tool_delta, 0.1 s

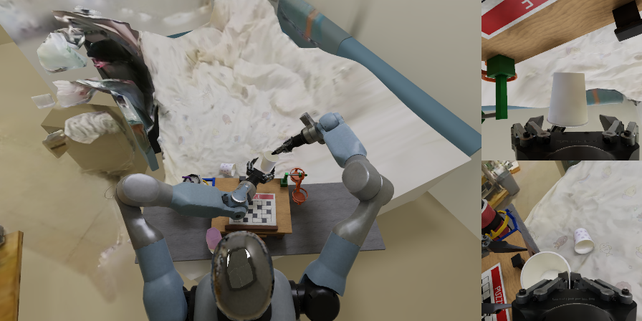R 132 1012 718, -70 71 4, 43 37 83, 4. L 95 998 656, 44 32 84, -86 -13 50, 82. Camera 1296, -1 83 56, 100 2 0

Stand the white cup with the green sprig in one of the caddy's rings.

R494509479498500500496 L501499493500500500501
